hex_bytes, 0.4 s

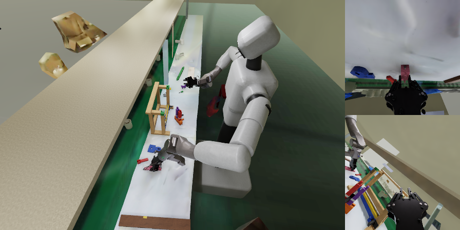R 95 655 996, -75 -40 -52, -13 -68 72, 19. L -124 884 436, -50 87 -3, 6 0 -100, 22. Camera 906, 0 71 70, 100 0 0

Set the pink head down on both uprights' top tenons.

8097B383089680B7CE9217C98017A180680C80DFFF
